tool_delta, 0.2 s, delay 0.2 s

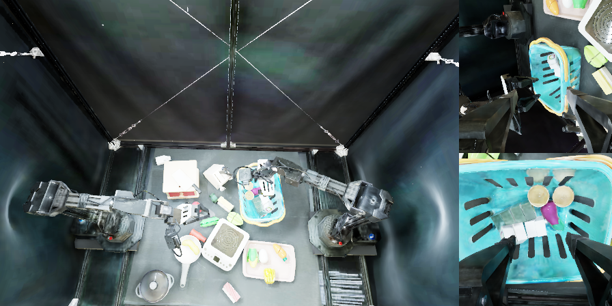R 153 1082 378, -18 98 -2, -8 1 100, 54. L -55 953 220, 82 57 -2, -57 82 2, 57. Camera 1256, 2 90 44, 100 -2 0

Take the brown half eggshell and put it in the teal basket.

R504503489499501500501 L500500500500500500502
